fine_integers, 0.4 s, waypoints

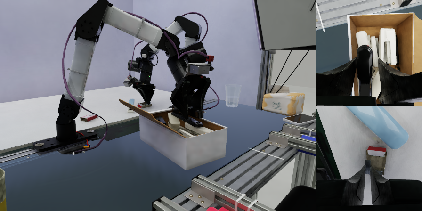R 163 -189 33, -8 31 -95, 99 -7 -11, 12. L -319 38 116, -71 19 -68, 24 97 2, 46. Camera -767 615 331, 70 -67 -25, -69 -72 0
16323,-18868,3253,-20945,-19185,-2186,1151,-31934,3799,11603,-2687,-23051,-1467,4616

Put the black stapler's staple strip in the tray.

18099,-18902,4023,-21309,-19834,-3179,0,-31947,3782,11609,-2687,-23051,-1467,4674
